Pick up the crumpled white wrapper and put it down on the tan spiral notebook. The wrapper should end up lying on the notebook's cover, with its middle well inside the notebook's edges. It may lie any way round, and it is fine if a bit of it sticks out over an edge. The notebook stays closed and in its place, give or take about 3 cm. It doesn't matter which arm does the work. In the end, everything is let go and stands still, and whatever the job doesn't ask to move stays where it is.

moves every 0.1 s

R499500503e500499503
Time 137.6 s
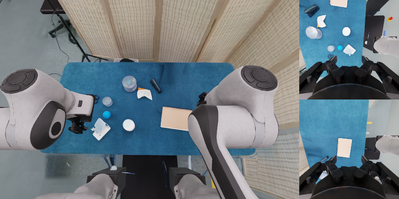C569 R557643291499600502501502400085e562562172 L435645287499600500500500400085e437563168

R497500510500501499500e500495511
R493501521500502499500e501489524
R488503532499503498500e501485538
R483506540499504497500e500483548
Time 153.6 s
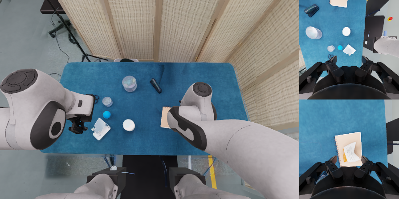C569 R550695307500600499476499403085e559555221 L435645287499600500500500400085e437563168

done
